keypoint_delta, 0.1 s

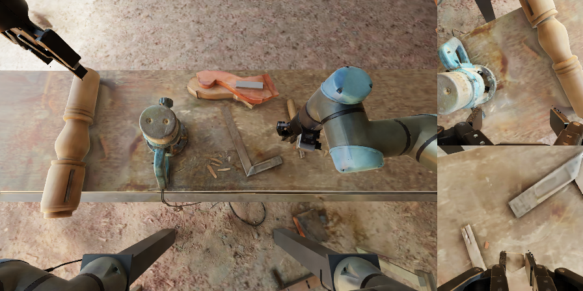R 246 601 204, 0 100 0, -97 0 24, 26. L -330 320 271, 0 100 -1, -91 0 42, 84. Camera 669, 0 96 28, 100 0 0

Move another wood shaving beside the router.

R431503473475500506525500494 L500500500504500498496500502
